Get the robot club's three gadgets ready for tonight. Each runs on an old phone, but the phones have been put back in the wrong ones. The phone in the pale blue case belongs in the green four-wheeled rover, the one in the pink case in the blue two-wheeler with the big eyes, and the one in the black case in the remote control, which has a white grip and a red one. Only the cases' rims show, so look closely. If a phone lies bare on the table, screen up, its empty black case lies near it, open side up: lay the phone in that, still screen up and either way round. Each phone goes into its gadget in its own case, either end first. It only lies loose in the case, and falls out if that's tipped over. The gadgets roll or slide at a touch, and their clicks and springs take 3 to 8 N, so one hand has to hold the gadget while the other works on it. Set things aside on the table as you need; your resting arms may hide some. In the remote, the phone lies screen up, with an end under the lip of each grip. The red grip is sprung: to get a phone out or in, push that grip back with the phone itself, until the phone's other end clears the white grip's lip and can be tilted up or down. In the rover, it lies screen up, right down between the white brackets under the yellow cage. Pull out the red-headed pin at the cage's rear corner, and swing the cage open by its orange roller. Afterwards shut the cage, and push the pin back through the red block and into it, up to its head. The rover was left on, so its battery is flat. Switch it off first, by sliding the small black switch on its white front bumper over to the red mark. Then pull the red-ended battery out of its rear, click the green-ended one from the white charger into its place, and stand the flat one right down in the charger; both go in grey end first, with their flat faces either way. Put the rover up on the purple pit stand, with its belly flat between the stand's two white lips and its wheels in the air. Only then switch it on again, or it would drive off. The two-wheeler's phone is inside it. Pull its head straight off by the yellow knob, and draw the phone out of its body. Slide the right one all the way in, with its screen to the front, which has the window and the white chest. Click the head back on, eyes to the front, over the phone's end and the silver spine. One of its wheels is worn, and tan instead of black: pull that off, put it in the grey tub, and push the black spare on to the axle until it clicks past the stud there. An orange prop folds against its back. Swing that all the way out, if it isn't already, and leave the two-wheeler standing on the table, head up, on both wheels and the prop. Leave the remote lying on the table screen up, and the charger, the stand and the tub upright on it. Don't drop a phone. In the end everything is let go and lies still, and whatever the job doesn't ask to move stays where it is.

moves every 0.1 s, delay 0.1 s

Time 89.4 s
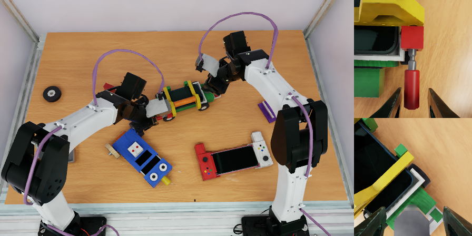C568 R526698368454585524543498590055 L483708336546587516534500406026

R502506496 L504497505
R502505496 L504497505
R502506496 L504498504
R502505496 L503498503
R502505497 L503499502
R501503498 L502499501
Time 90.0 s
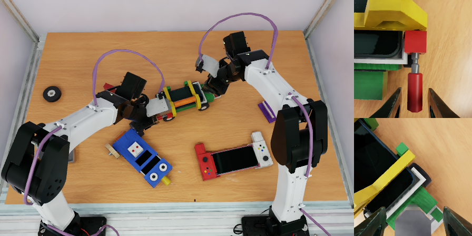C568 R526699367454586523542498591055 L484708337546587518534501406026

R504490497 L501485498501500500500
R507478495 L499470495
R511473494498502499500 L509463489505499504506
R512466496499503499500 L518458483508498507506
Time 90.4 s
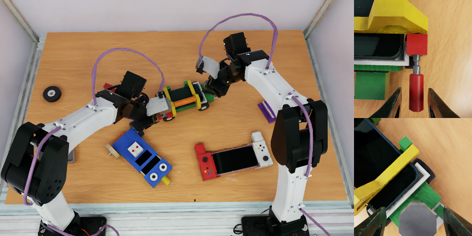C568 R527699365455587519543502590055 L484704337547586519534502406027

R511464498501503499500 L522465480509498510500
R515468496499505497500 L526473478510496513506
R519472493497507495500 L522478483511493515506
R521473494498508494500 L515482488510492514500
